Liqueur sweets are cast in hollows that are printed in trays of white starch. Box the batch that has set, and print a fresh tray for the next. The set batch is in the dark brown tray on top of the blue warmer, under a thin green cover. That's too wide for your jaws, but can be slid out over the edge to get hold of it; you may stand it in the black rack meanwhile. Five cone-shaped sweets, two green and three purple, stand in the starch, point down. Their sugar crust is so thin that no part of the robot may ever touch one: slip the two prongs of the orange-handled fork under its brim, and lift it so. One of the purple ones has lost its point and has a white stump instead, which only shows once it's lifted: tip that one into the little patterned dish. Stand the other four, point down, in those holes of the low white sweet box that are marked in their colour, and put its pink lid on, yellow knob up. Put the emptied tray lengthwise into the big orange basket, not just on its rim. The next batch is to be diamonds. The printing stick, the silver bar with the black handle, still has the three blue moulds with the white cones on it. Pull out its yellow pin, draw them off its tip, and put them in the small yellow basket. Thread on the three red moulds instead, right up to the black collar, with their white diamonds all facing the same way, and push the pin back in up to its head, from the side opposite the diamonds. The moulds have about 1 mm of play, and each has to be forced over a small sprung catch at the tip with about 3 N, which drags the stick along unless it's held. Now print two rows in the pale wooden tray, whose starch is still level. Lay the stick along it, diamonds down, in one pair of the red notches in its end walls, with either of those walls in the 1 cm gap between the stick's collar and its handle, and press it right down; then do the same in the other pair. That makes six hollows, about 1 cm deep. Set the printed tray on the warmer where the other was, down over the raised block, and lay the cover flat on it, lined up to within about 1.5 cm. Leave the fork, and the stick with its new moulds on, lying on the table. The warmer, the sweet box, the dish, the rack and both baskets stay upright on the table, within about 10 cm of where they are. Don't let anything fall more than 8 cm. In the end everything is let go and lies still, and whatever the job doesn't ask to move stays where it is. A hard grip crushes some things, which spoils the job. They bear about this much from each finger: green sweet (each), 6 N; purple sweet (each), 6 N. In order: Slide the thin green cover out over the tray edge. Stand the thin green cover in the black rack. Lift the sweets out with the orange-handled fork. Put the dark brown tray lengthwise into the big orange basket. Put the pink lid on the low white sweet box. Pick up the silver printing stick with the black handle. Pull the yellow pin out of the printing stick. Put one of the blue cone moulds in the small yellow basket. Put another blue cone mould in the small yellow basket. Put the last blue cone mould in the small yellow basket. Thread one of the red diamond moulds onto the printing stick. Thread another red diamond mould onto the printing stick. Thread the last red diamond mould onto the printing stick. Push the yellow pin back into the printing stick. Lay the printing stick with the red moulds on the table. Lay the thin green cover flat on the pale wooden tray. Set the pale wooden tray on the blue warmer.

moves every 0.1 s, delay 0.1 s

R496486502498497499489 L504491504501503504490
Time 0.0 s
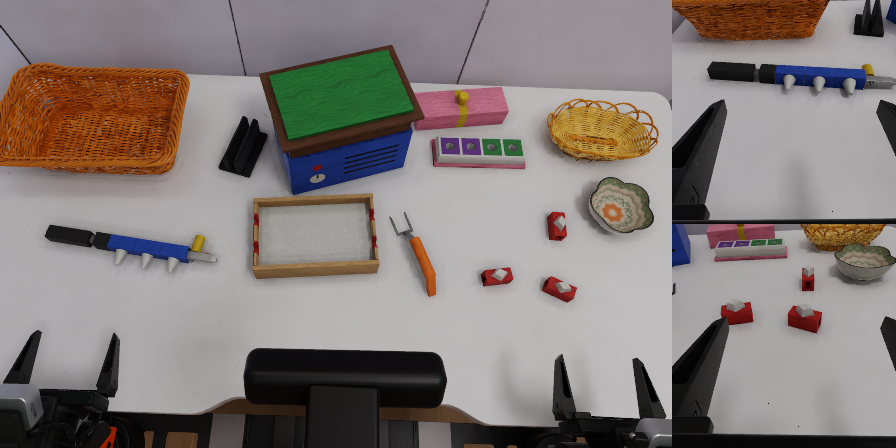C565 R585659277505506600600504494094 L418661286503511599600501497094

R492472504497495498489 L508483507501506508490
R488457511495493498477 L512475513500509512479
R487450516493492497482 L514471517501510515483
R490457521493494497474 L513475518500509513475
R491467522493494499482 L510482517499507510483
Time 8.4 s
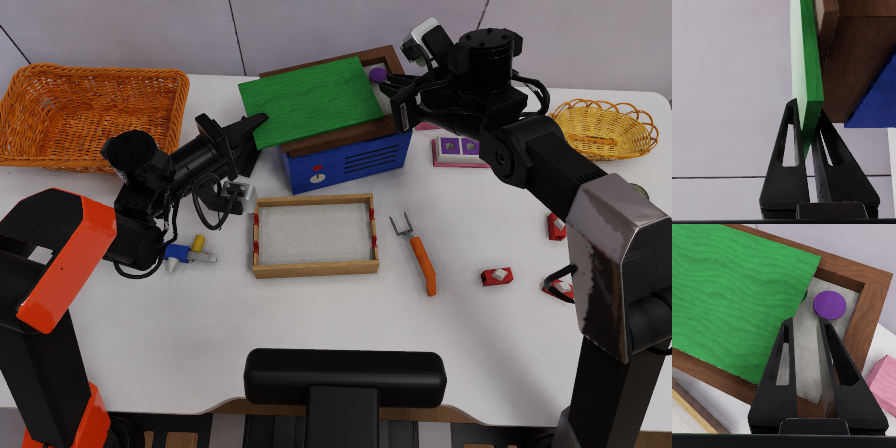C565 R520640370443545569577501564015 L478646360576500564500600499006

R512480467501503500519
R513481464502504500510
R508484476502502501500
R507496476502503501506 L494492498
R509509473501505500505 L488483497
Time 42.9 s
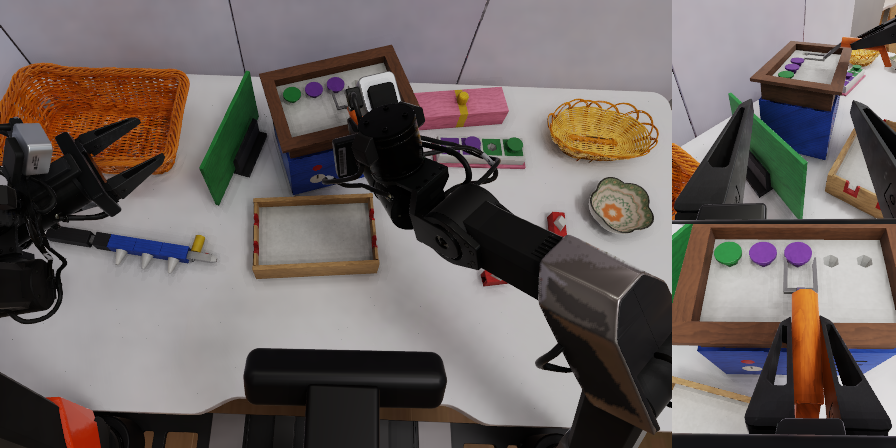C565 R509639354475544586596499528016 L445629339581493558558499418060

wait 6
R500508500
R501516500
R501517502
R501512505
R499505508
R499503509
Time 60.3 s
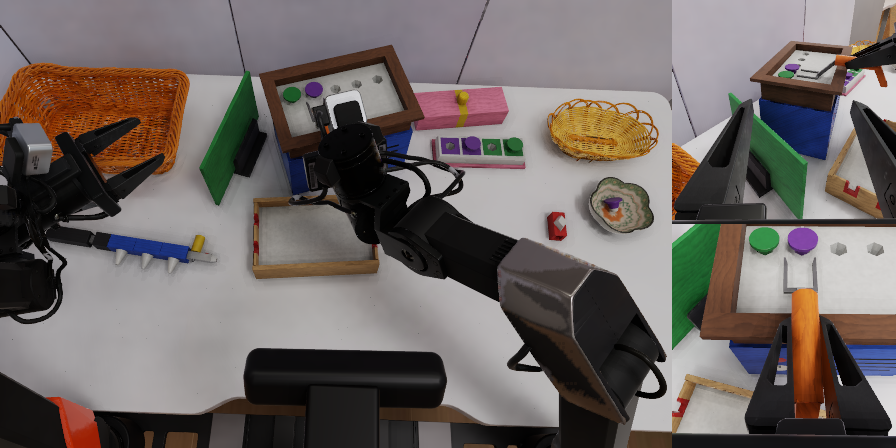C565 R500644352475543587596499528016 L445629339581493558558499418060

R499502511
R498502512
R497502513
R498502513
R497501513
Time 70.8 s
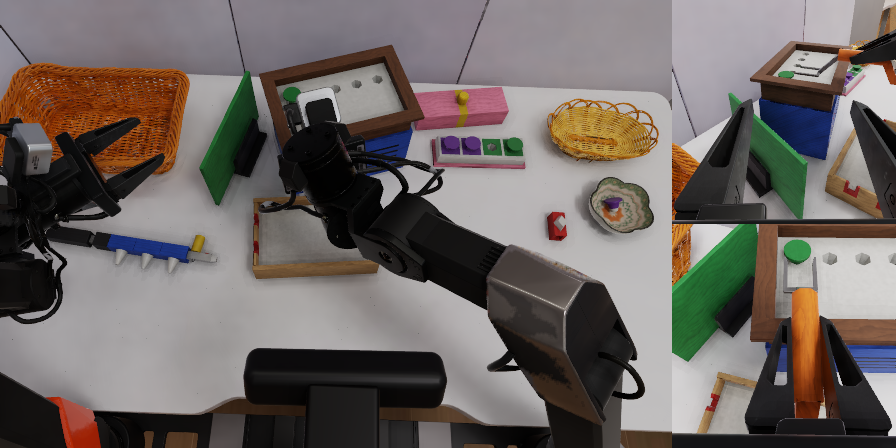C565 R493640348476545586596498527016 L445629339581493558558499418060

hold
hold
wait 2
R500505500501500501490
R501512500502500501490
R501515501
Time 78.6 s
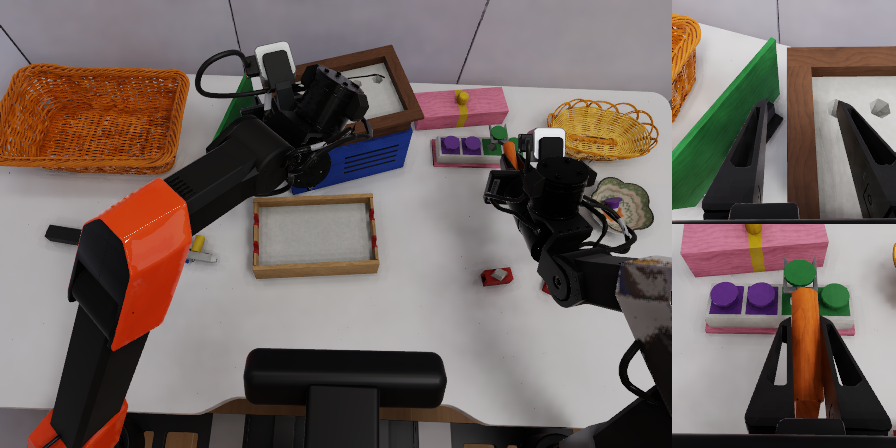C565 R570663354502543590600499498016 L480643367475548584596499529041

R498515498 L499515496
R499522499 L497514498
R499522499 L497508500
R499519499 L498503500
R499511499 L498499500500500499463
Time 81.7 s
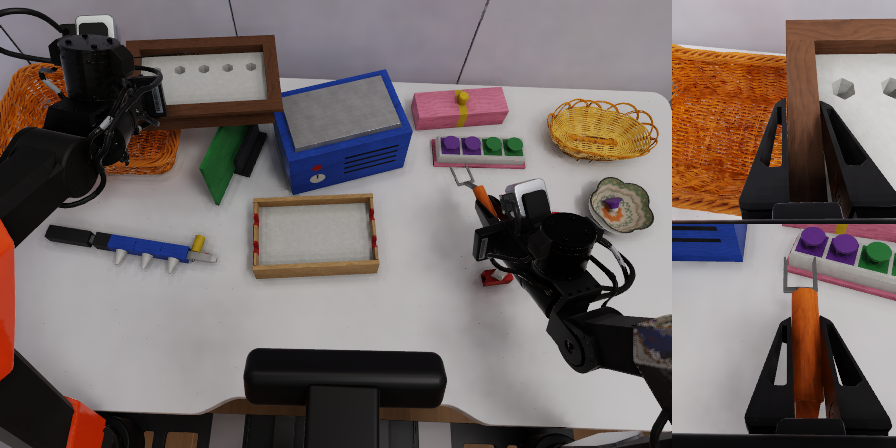C565 R556664336474542587596498529016 L431638371488551585599505510019

R478519510500489500490 L460491505505501499490
R486515507499493500490 L472488504505499499490
R489516505498495500490 L476489504505501499490
R488516505499494500490 L472491506506503500490
R485519507500493500490 L461496505505501500490
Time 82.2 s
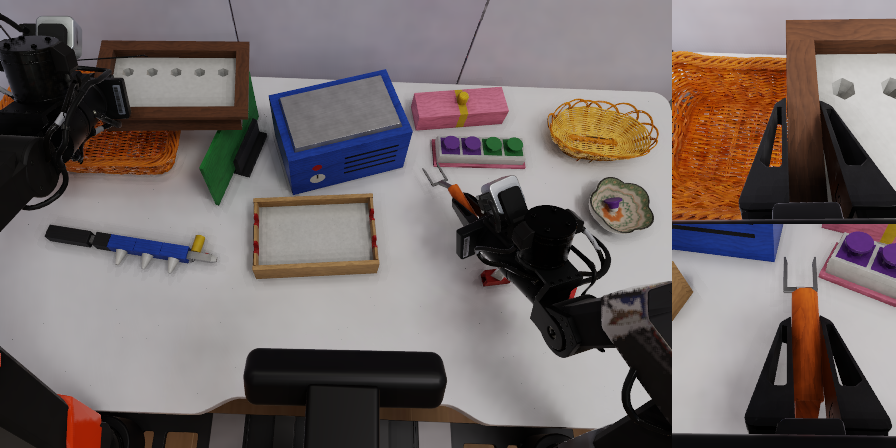C565 R549669339462541583591498542016 L418640372494551586600505504019

R491516504499495499490 L471494505505499500490
R496515501498498499490 L475495505504501500490
R498511500 L471495507504503500490
R498512500 L460496507504501501490
R499510499 L471494506504500501490
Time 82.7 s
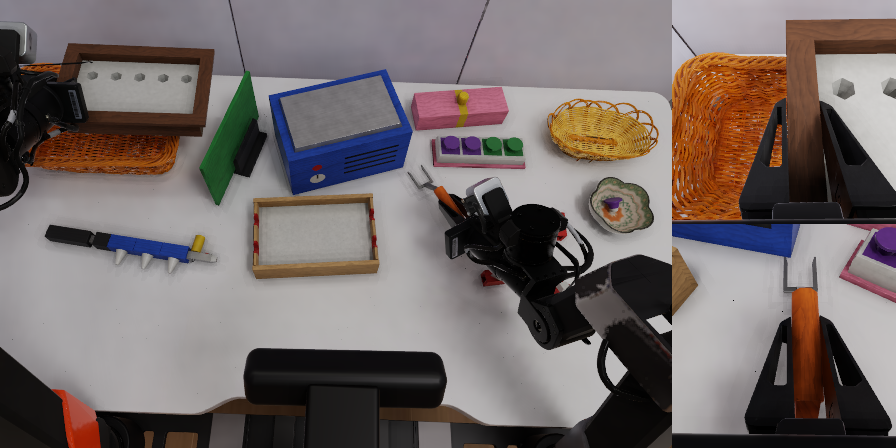C565 R545675341458541581588497547016 L403643373497551586600505501019

R500508499 L475494506504501500490
R500506500 L471494507505503501490
R500506500 L461496507504502501490
R500505499 L470495506504500501490
R500503499 L474496507503501501490
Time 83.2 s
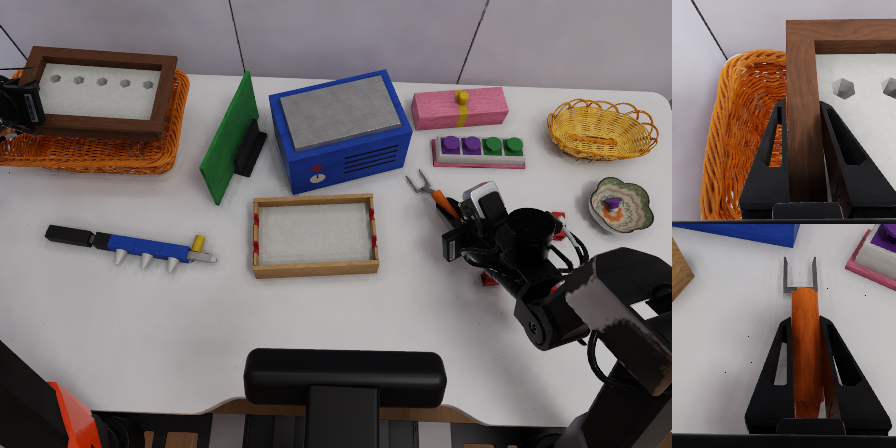C565 R545678341458541581588497547016 L388646375499550586600506498019

L472497507504503501490
R500502500499499500521 L477495505504501500490
R500501500499499500521 L487494504
R501501500499500500516 L499489504503501501490
L502487505504501501490
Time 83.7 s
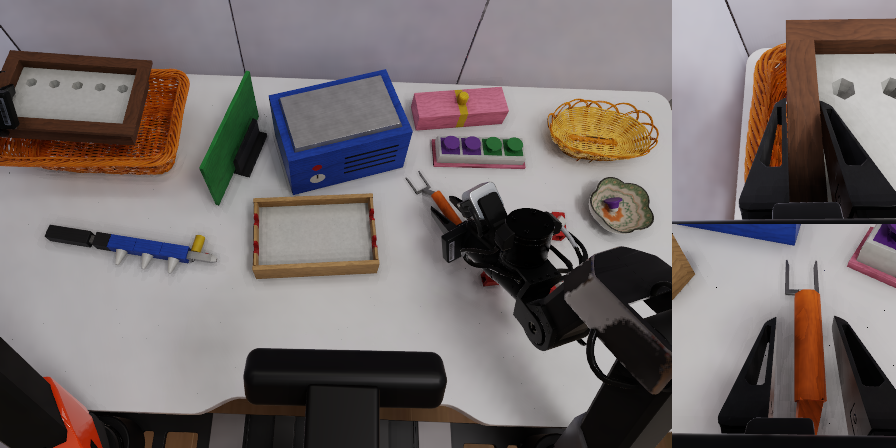C565 R545678341457542580588498548035 L379648376500550586600506496019

L502488504504501501490
L501488504504501501490
L501491503
R501488502 L501492502
R503476504500502501500 L501495501
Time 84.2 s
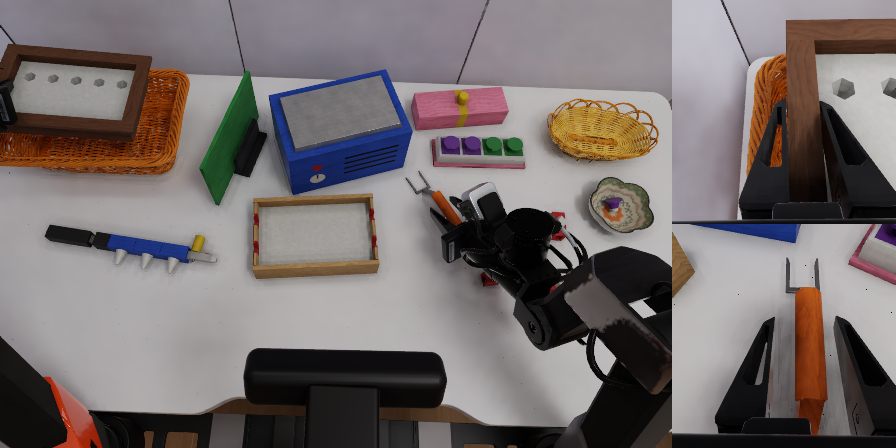C565 R545679340457543579588498548035 L380646376501548588600506495019

R506470518500505501500 L500497500
R507473529499507500500
R507480529499506499500
R506488530497506499500
R508494535495508499500
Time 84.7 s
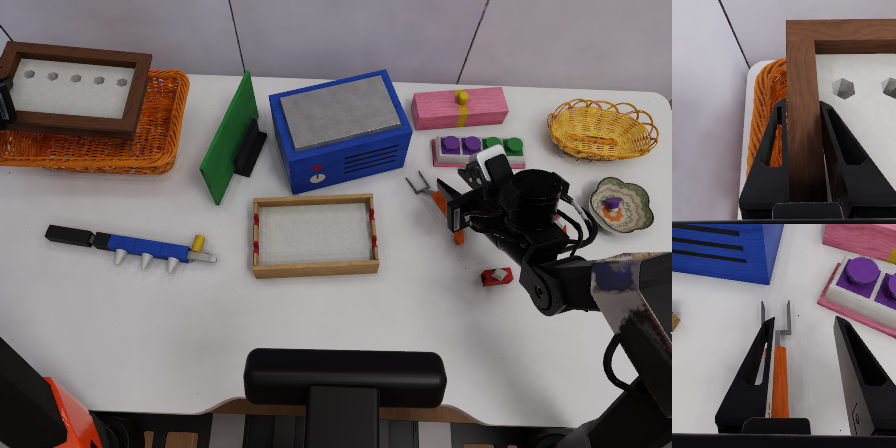C565 R547669350463546581591499542035 L380646377501548588600507495019

R509496539495509499500
R506500527497506499500
R506500527496506499500
R507501532494507498500
R509497539495508498500
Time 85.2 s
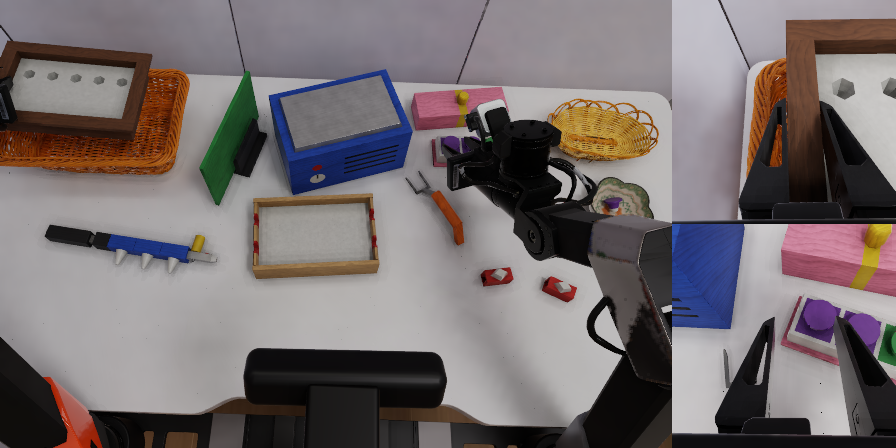C565 R551667364474553580595501530035 L380645377501547588600507495019

R506500528497506499500
R506501527497506499500
R507501529495507499500
R508499532496507499500
R507501527496506499500
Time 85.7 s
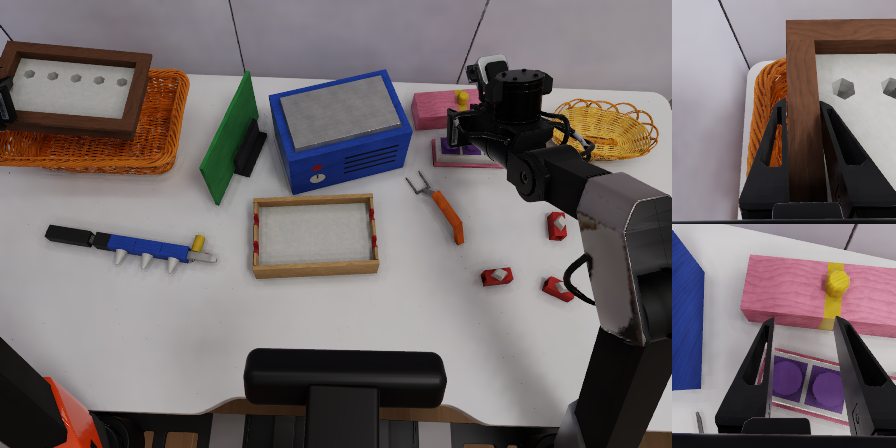C565 R554664379484559579598501519035 L380645377501547588600507495019

R504504517497504499500
R503504514498503499500
R504503513498503499500
R504501513498503500500
R504502511498502500500
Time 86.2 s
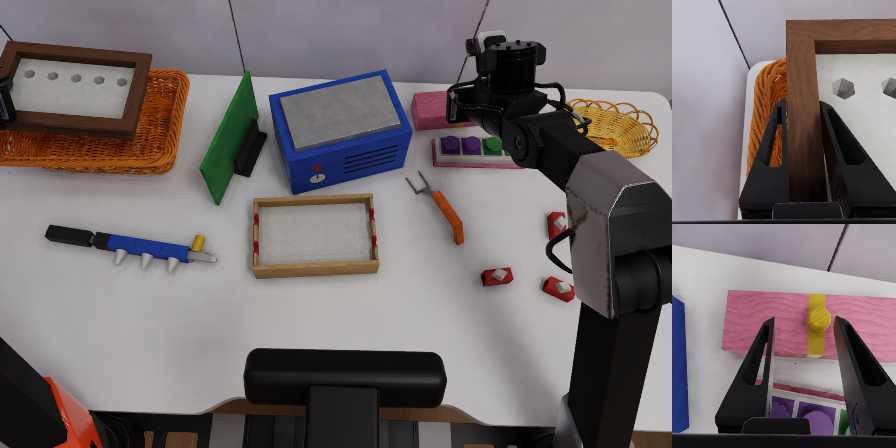C565 R556664387489562578599500513035 L380645377501547588600507495019

R504502509498502499500
R503502508
R503502508499502500500
R504502509499503500500
R504502506
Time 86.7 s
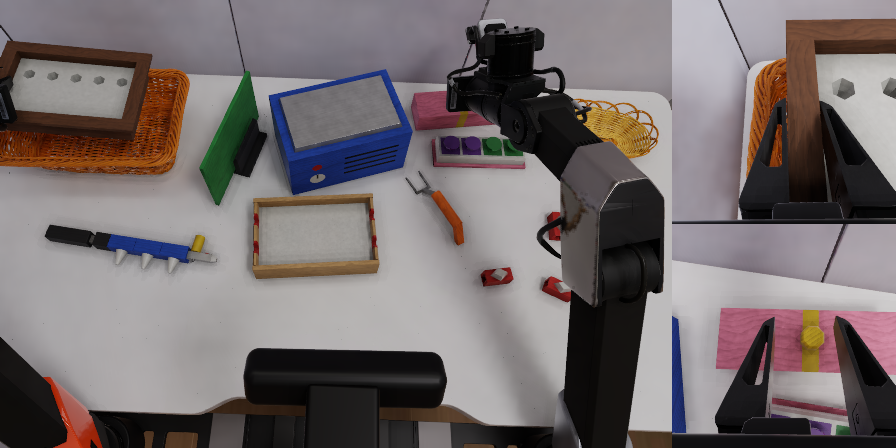C565 R556663391491564577599500511035 L380645377501547588600507495019

R502503503
R502503501
R502502501
R502501500
R502501500
R504514500499500499500 L504510505499501499490
R505528499498499499500 L507520510499503497490
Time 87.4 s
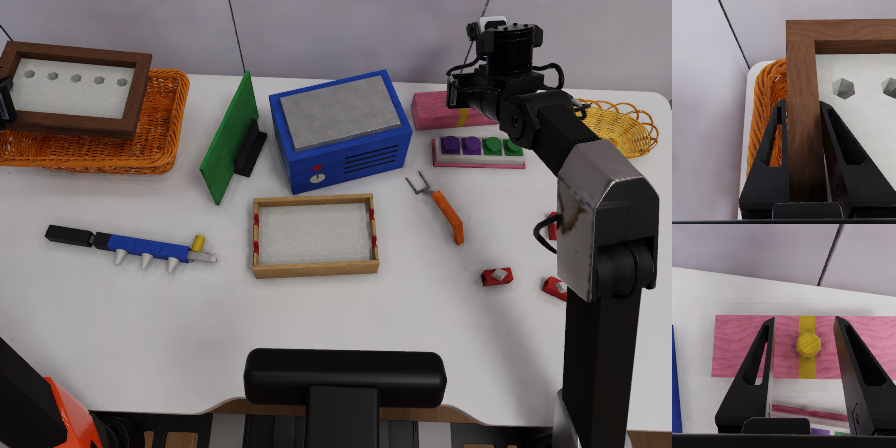C565 R557664392493564577600500510035 L380645377501547588600507495019

R504532498 L507532509499503497490
R502527499 L504539505497502497490
R499515500 L502531501496501498490
R499506500 L501524500
L501519500
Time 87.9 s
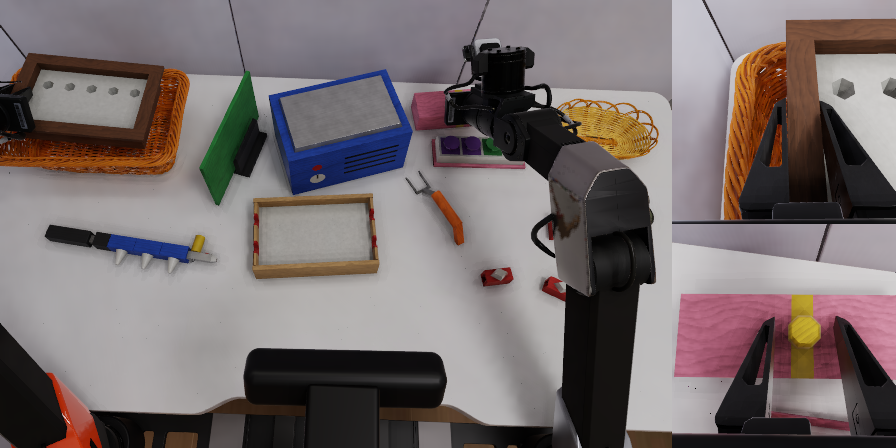C565 R559675392493566575600499509035 L381655380505547588600504492019

L502521500
L502521499
L502516499
R499500500500500500464 L501514500
R499500500500500500464 L501513500
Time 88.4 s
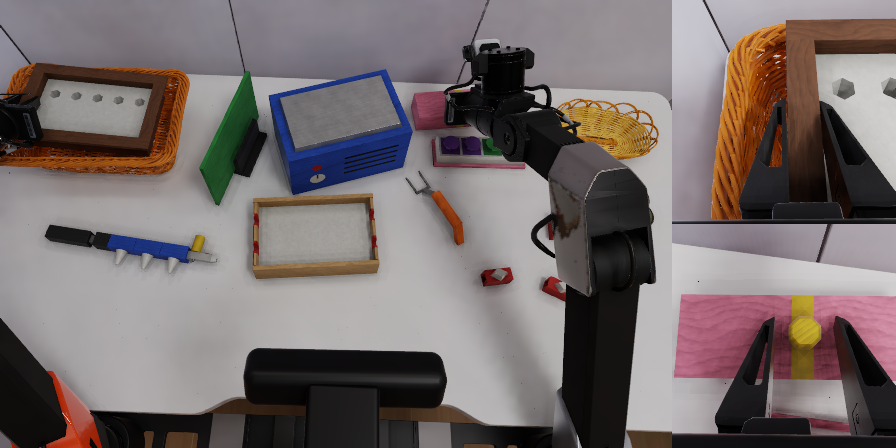C565 R559675392493565575600499510028 L381661380505547588600504492019

R499500500500500500479 L502514499
R499500500500500500483 L502515499
R500500500500500500483 L502513499
R500500500500500500483 L502510499
L502508499
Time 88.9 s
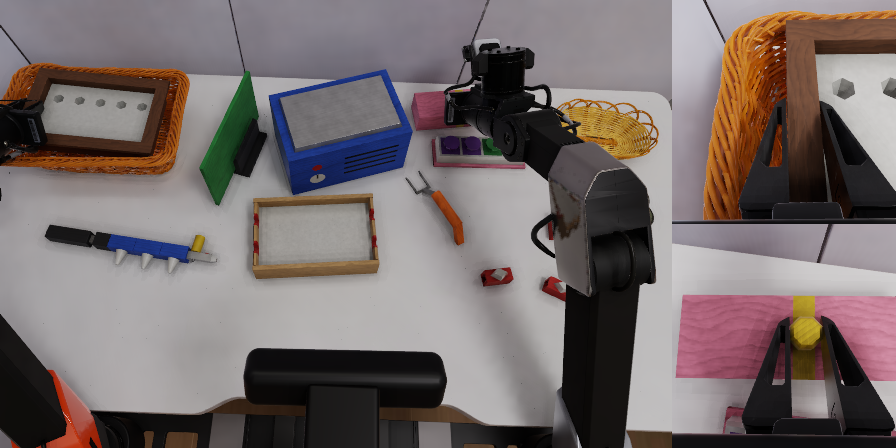C565 R559675392493565575600499510018 L381664380505547588600504492019

L502506499499500499514
L502506500499500499512
L501507499498500500509
L501514497496500500500
L501512497497499500500
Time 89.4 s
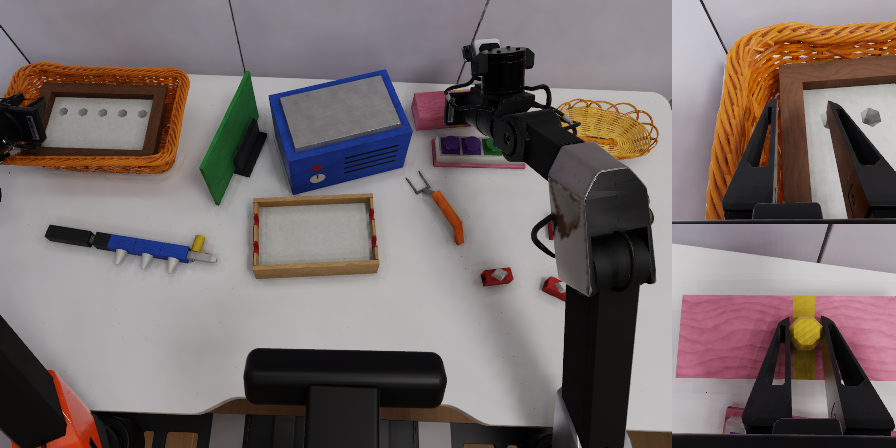C565 R559675392493565575600499510018 L382662380506545589600504492030

L500510498
L500508499
L499503500
L500501499
L500500500
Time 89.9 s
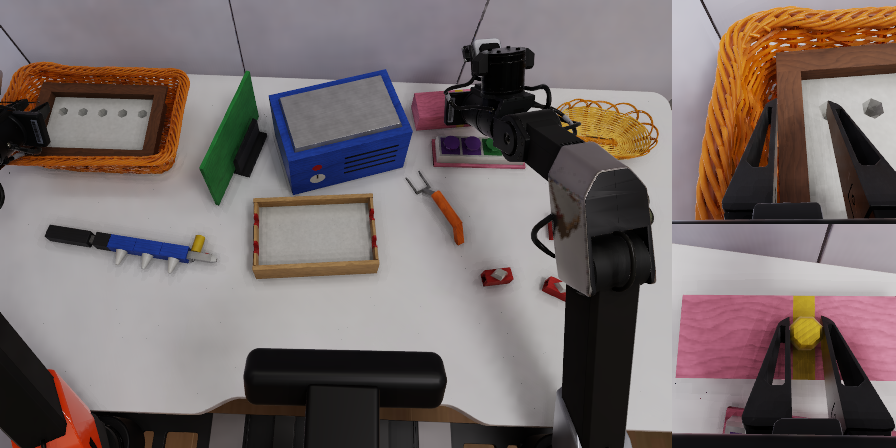C565 R559675392493565575600499510018 L382665380505547588600504492030

hold
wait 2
R500488500 L499487499
R501476500 L498475499
R503465494501501500490 L498465500
R504457490503502501490 L498461501
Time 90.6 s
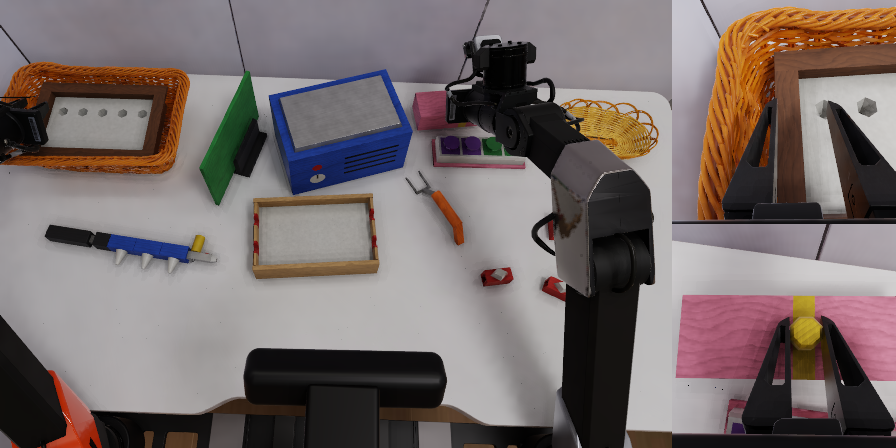C565 R559672391493567574600499510018 L382661380506549587600503492030

R506460479503504501490 L499475501
R508466472503505501490 L498488500
R505478480 L498497499
R506486478502502501490 L502500488498504502510
R509493471502504501490 L506501477495508505510
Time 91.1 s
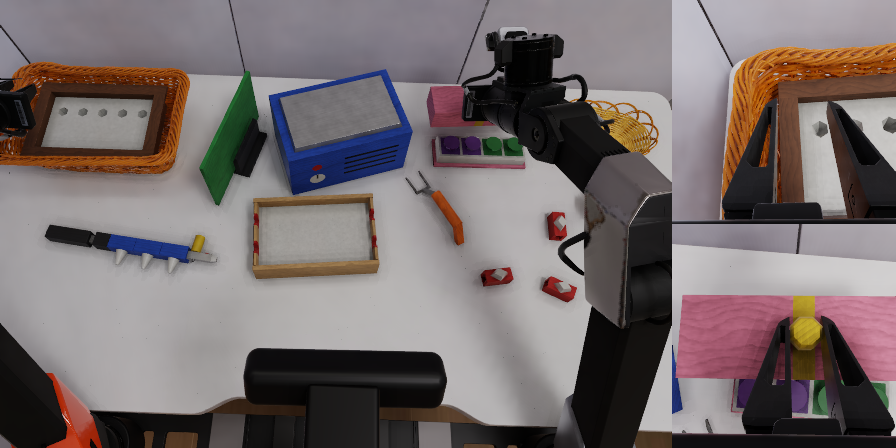C565 R562660382497566575600500504018 L383654379506547588599505490032

R510498470501504500490 L509498467494510506511
R507495477502503500490 L511495464495511506507
R504494484502502500490 L508494470496509505500
R501495492 L508494470495509505500
R499494498 L510496466494511506500
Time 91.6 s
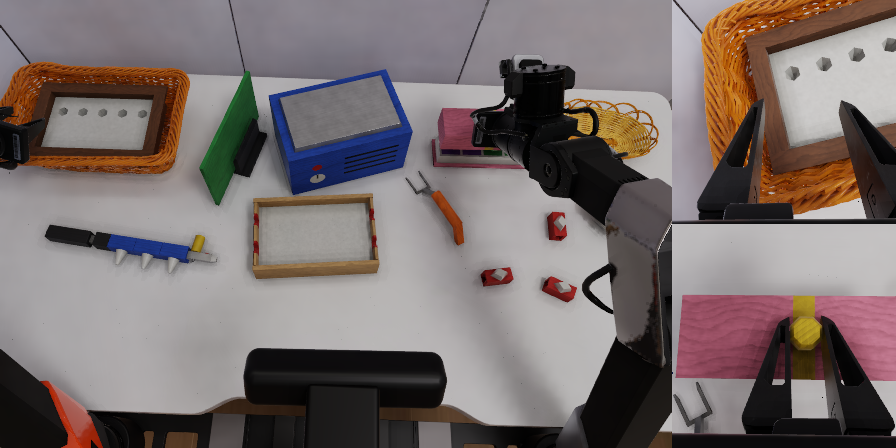C565 R566661371501566575600500498018 L387655365515557580595514472045

R499495500 L509495470496509505500
R499496500 L509496471496510506500
R499496501 L511498469494513508500
R499496501 L509503475492514508500
R499497500 L507504485493514509500
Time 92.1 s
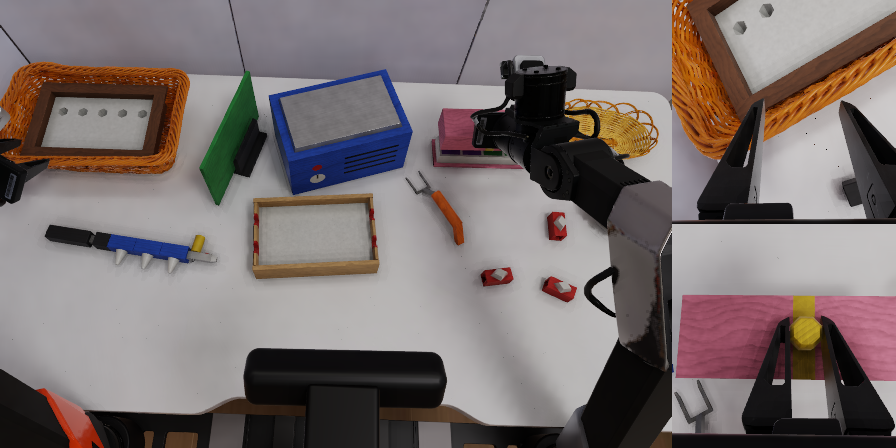C565 R566661371501566575600500498018 L392656350523569569584522450045

R499498500 L505507490492514509500
R500499500 L504510490491514508500
L505510491491514508500
L505510491491514509500
L505510491492515509500
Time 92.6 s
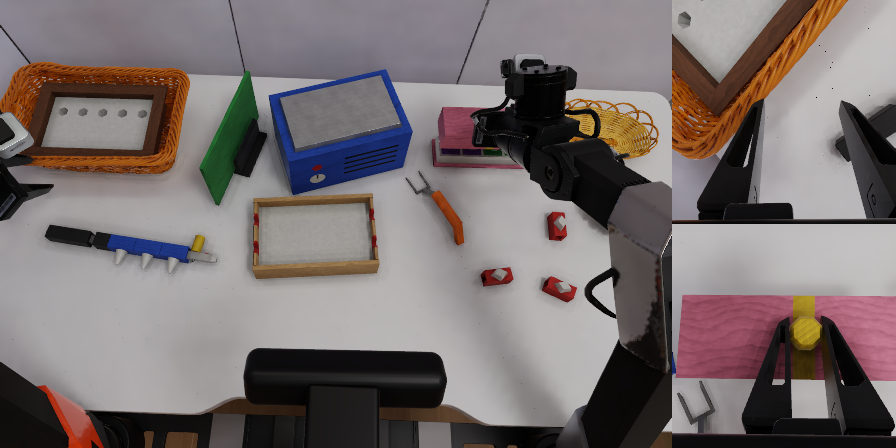C565 R566660371501565576600500498018 L395660343526581552563526427045

L505510491492515508500
L505510491491515508500
L506510491491515508500
L506510491492514509500
L506511491492515509500
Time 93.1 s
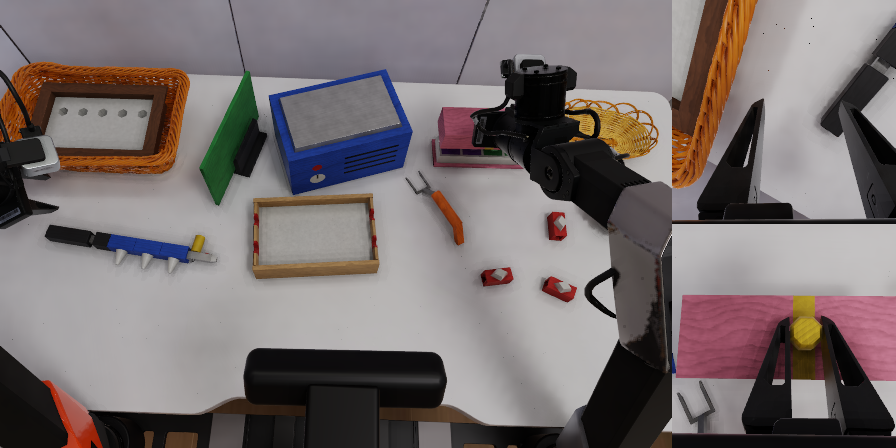C565 R566660371501565576600500498018 L397665338523592532536523410045

L506510491492515509500
L505510491491515509500
L506510490491515508500
L506510491492514507500
L504507494495509505500
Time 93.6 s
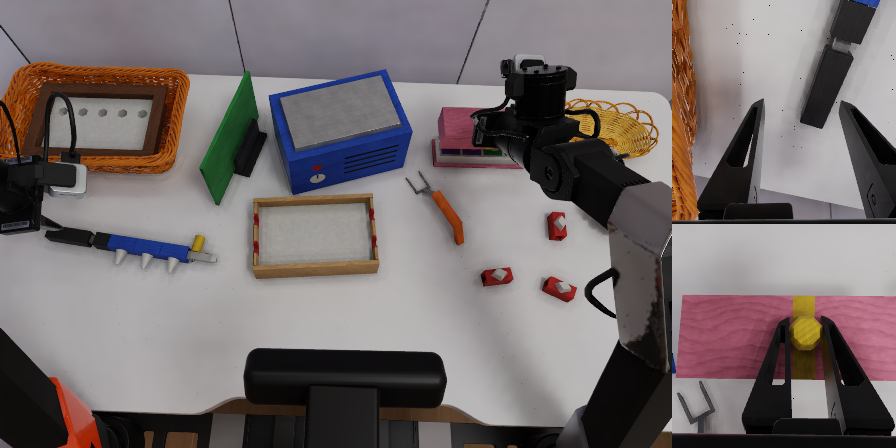C565 R566660371501565576600500498018 L400670332513598514507513401045

L503505495495507504500
L503505494495507505500
L504506495495508504500
L503505496496507503500
L502506495496506504500
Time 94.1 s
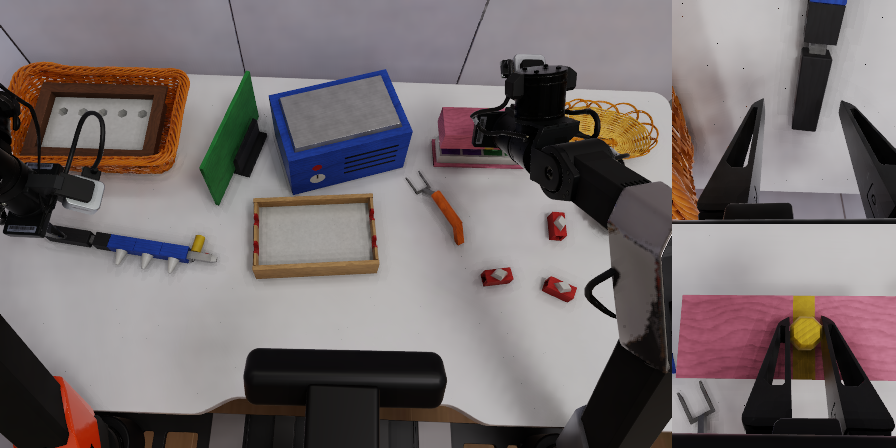C565 R566660371501565576600500498018 L401672330505600505492506400045

L503506494496507504500
L503505495496507503500
L502502497498503502500
hold
hold
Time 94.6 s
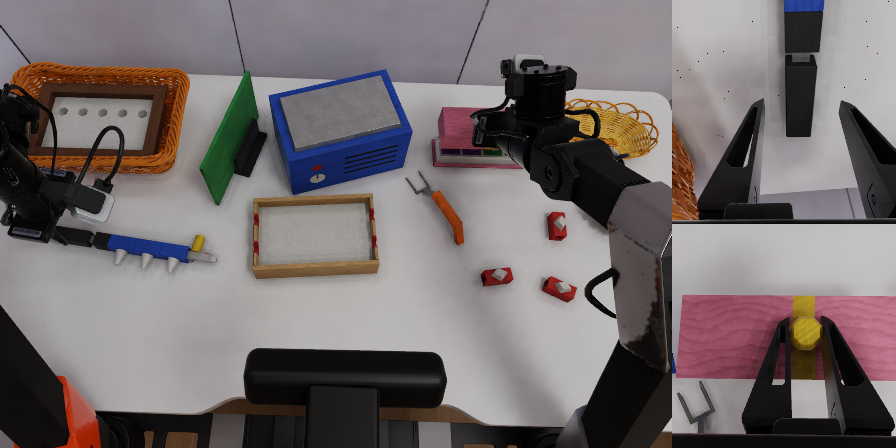C565 R566660371501565576600500498018 L402674328500600500483500401045

hold
hold
R500509500501501500490 L502512500500499499500
R500517500 L504523500499498498500
R500517498 L504519499
R499515498 L503517499
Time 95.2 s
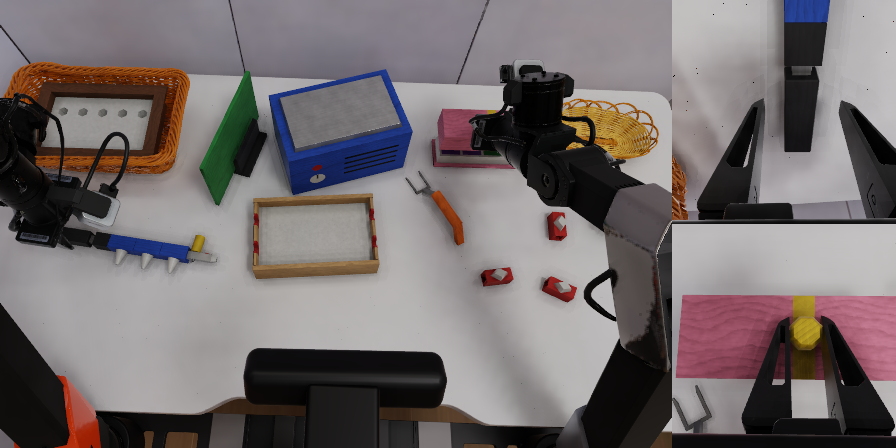C565 R566663371502564577600500497018 L402679328500600499485499401045

R499514499 L501517500
R499511500 L502514499
R499512500 L502507499
R499512500 L502502500
R499512499
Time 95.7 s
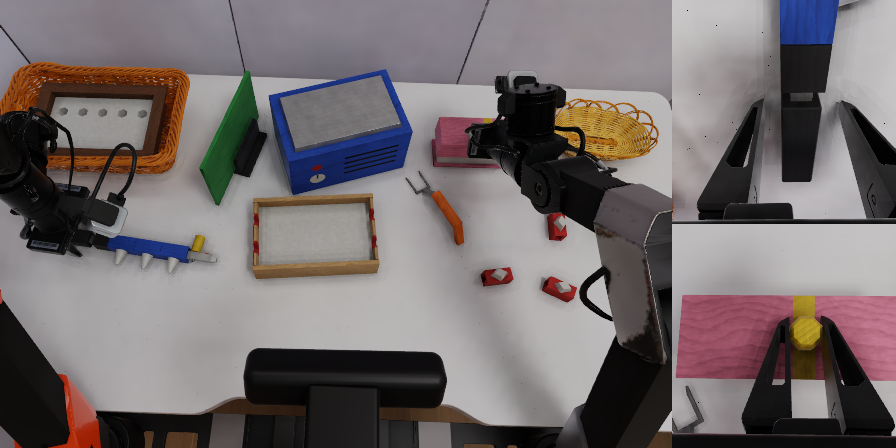C565 R566668371502564577600500497018 L403685327501600498485499401045

R500509499
R499508500 L501500501501500499460
R499508500 L501500501501500499460
R499510500 L500500500500500500469
R499511499 L500500500500500500479
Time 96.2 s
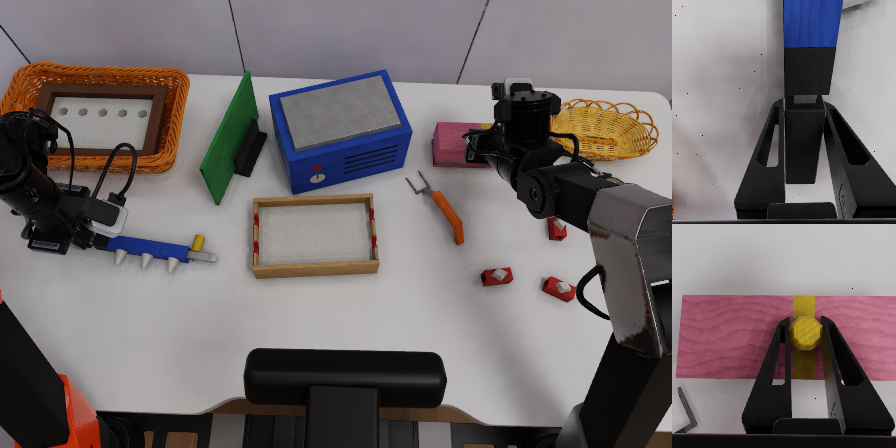C565 R566671371502564577600500497018 L403685328501600499485499401022

R499508499 L500500500500500500479
R500504500 L500500501500500500479
R499502500500500500519
R499502500500500500519
R500502500499500500514
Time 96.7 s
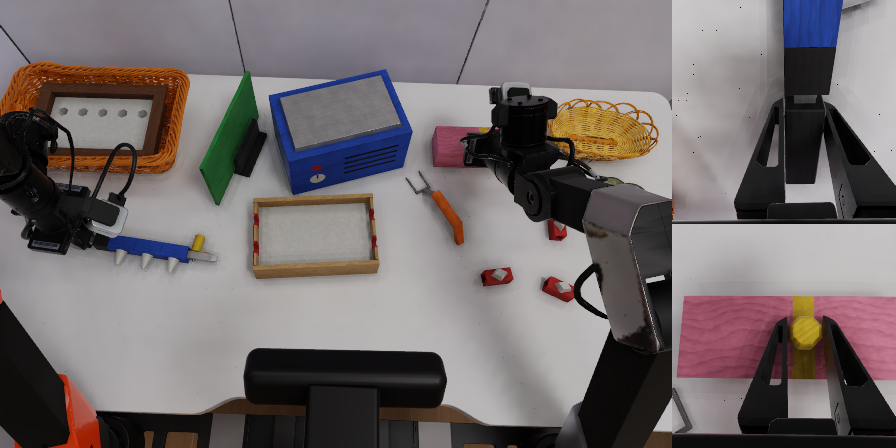C565 R566673371502564577600500497027 L403685328501600499485499401022

R500503499
hold
hold
hold
hold
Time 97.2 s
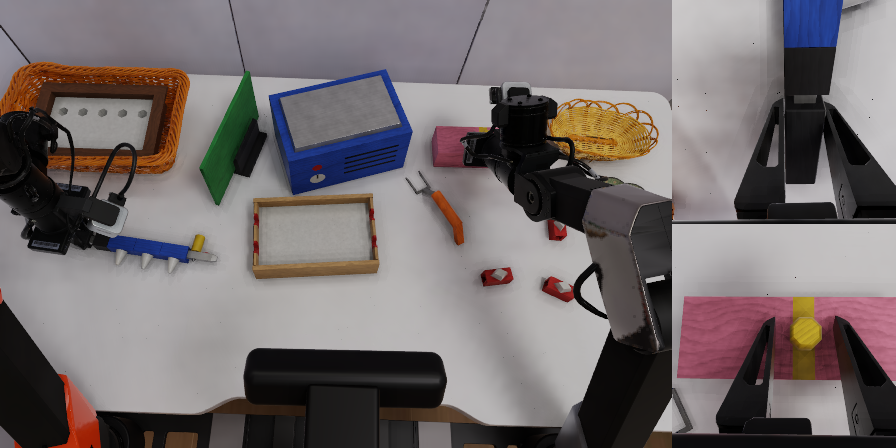C565 R566673371502564577600500497035 L403685328501600499485499401022

hold
hold
hold
R499487498 L503488500501500499490
R498475497501499500500 L505477500502501499490
R495467488503496501500 L516475501506502496490
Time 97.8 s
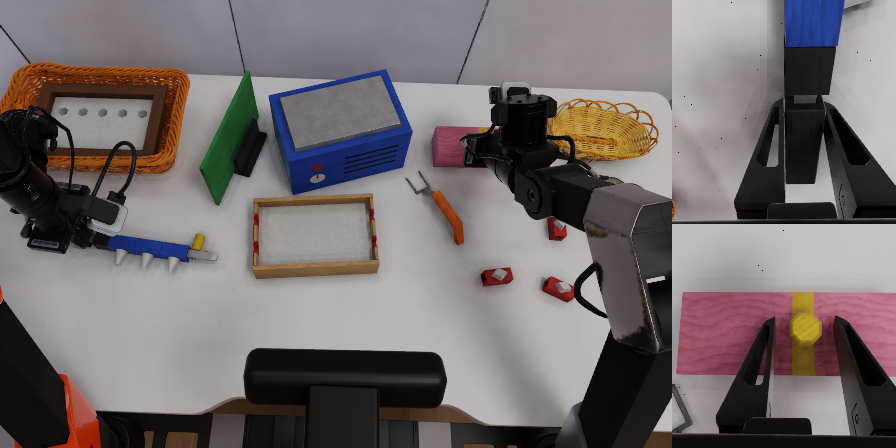C565 R566672370502566575600500497035 L403683328502600498485499401022

R493465479504495503500 L526478503510503494490
R493470475503495503500 L528481502510503494490
R493472473504494503500 L528484500511503494490
R492473470504494504500 L530486500511503493490
R492472468504494504500 L532486499511504492490
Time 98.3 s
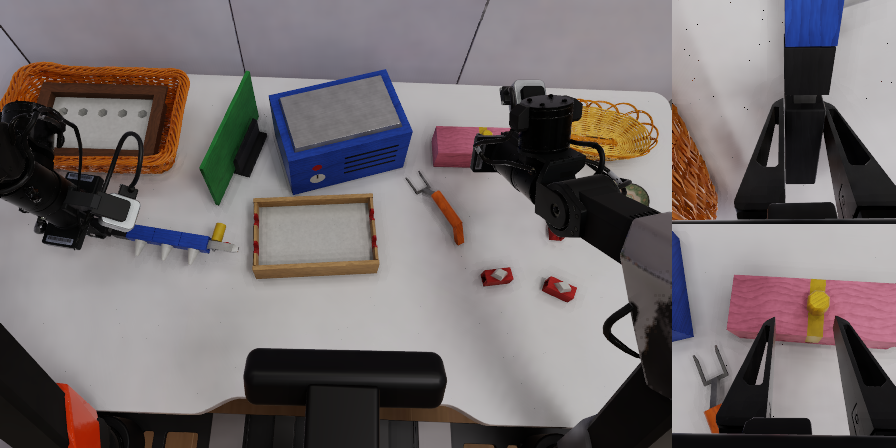C565 R562660360493563578600504506035 L416675329512599512481514403022

R494478479504496503500 L521489499508503495490
R495479479504496503500 L521489499508502496490
R493480473503494503500 L527489501510502494490
R492475468503493503500 L533487500511504492490
R495480478503496502500 L521489499508503495490
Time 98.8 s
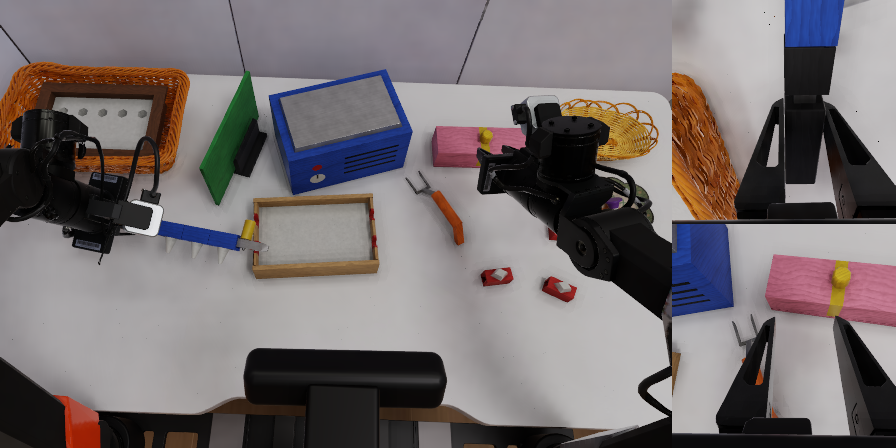C565 R558651348483559579598509515035 L429671329524594525480530407022

R495480478504496503500 L521489499508503495490
R493480473503495504500 L527488500510503493490
R491476468503494504500 L533487499511504492490
R494480478503496503500 L521490499508503495490
R495481478504495503500 L520489499508503495490
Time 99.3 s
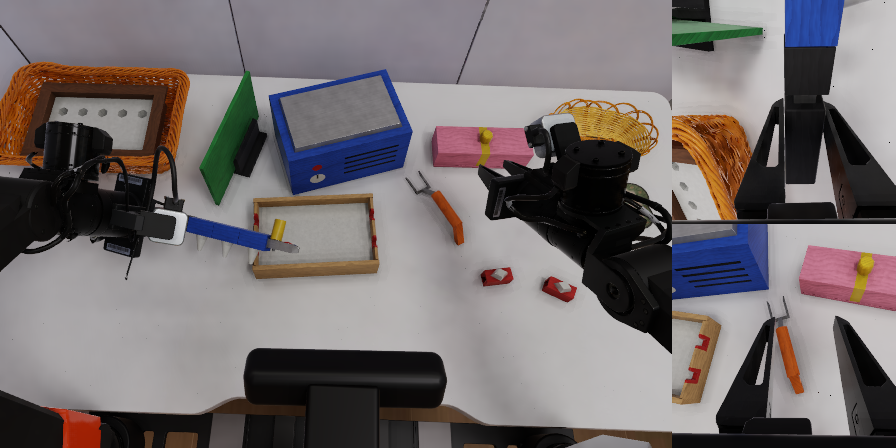C565 R554642337473554579596513523035 L442667329535587535479544413022

R494480473503494503500 L526488500510502493490
R492476467503494504500 L533486500511504492490
R495481478504496503500 L521490498508503495490
R495480478504496503500 L520490499508503495490
R493480473503494503500 L526489500509503494490
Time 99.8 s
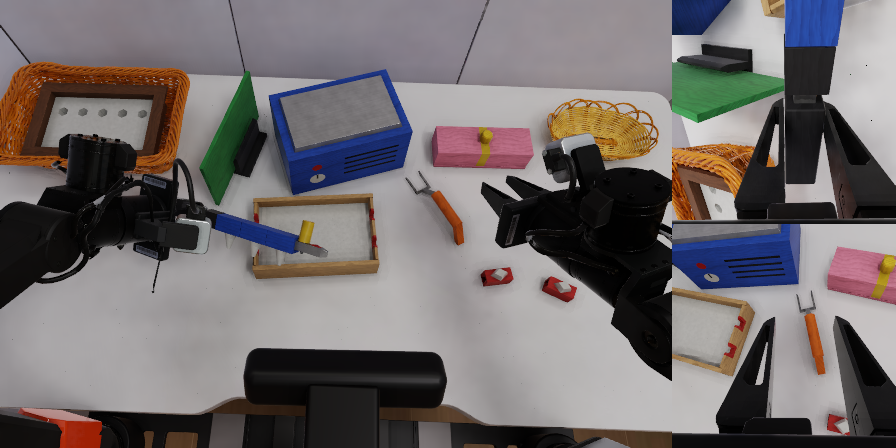C565 R551634325464550579593517532035 L453663330545578545481557420022

R491475468504493504500 L531487501511504493490
R495479479504496503500 L520490500508502495490
R495481478504496503500 L520491500508502495490
R492481473503494504500 L527489501510502493490
R491477468504493505500 L532488500511504492490
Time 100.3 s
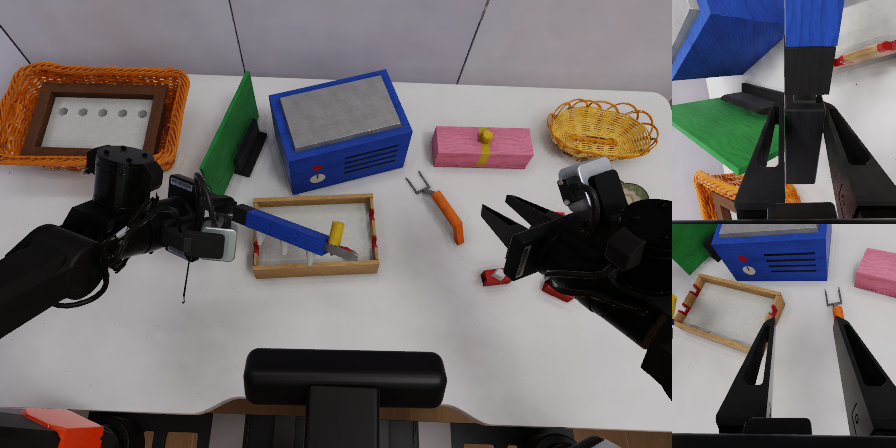C565 R547626314455545577589520541035 L466659330555565552485569429022

R486485468506492506500 L533487500512504492490
R481496467506490507500 L534488501512503492490
R480504470505490506500 L532490500510503493490
R484505477504491504500 L530491500509503493490
R487505482504493504500 L528491501509503494490
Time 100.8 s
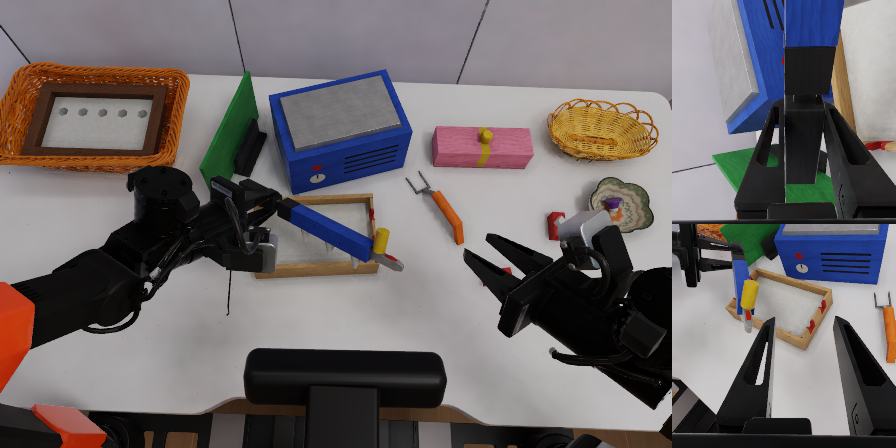C565 R538623300440535572580525555035 L483653330566546559492583444022

R490506487503495504500 L524493501508503495490
R491506489502496503500 L519494501507502495490
R495503493501497501500 L511496501504500497490
R498500496 L509497501503500498490
L509495501504501497490
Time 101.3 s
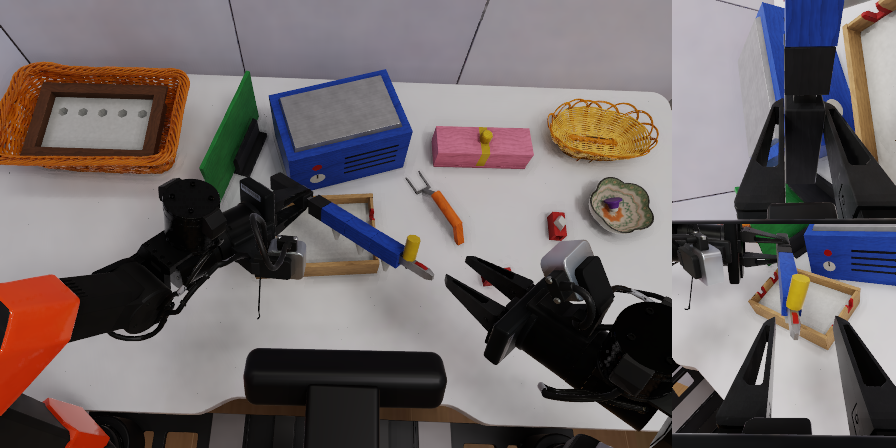C565 R533626295434531568575526561035 L493651330572535561496588453022

L509495501504501497490
L507497501503500498490
L506496501503500498490
L506495500503500497490
L506495500503500497490
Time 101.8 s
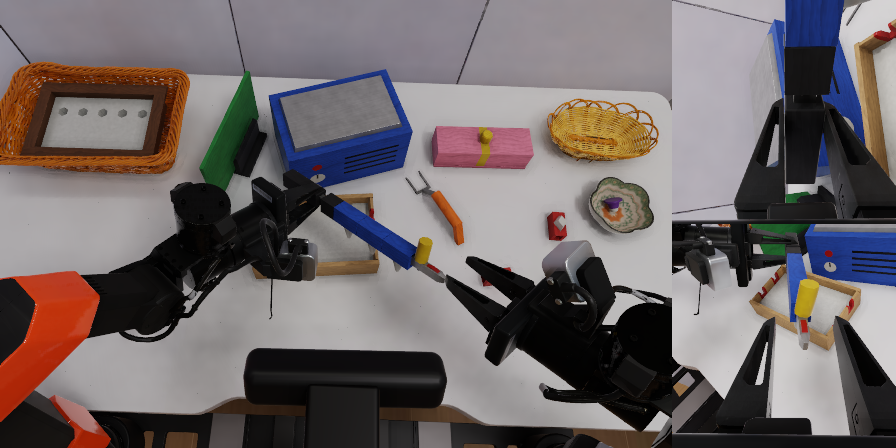C565 R534625295433530568575526561035 L497649330574529561499591458022

L505497501
L502498501
L500497501
L499495501
L499495501
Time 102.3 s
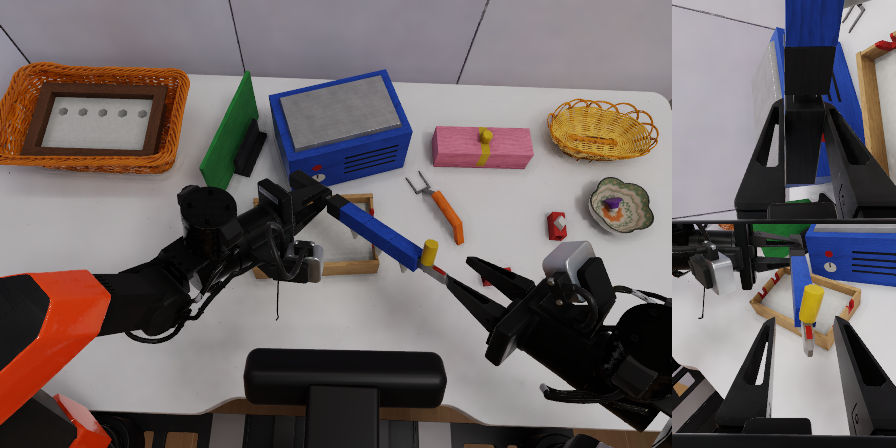C565 R534625295433530568575526561035 L499649330574528561500591459022

L499495501
L499495501
L499495501
L499496500
L499497500
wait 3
